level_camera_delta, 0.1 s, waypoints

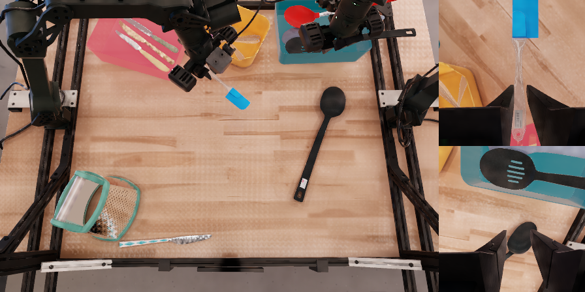R 273 680 433, 2 100 -1, 97 -1 26, 26. L -19 702 380, 25 96 -8, -65 10 -76, 13. Camera 831, 0 96 27, 100 0 0

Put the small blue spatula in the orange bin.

R500500500500500501501 L505493596510451502487
